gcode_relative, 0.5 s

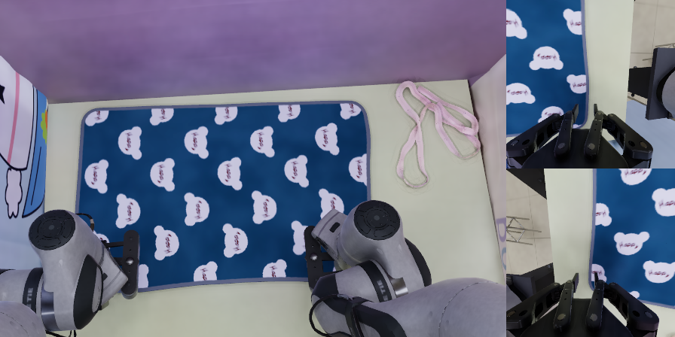R 274 -165 57, -18 0 -98, 98 -2 -18, 37. L 291 326 59, -17 1 -98, -98 2 17, 38. Camera 201 30 1223, 26 -2 -96, -6 -100 0

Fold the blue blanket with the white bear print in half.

T1 G91 G1 X3.5 Y3.2 Z-30.7 A0.0 B0.0 C0.0 S37.9
T2 G91 G1 X-4.3 Y0.0 Z-33.9 A0.1 B-0.1 C0.1 S37.6
